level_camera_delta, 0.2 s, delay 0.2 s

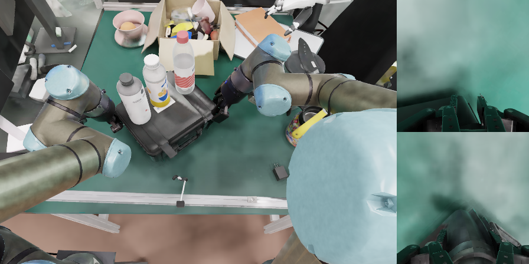R 45 682 434, -47 88 -5, -11 -12 -99, 60. L -270 686 413, 2 96 29, -54 -24 81, 30. Camera 771, 0 88 47, 100 0 0

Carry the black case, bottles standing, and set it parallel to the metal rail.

R517496503501500501499 L525499504500501499499
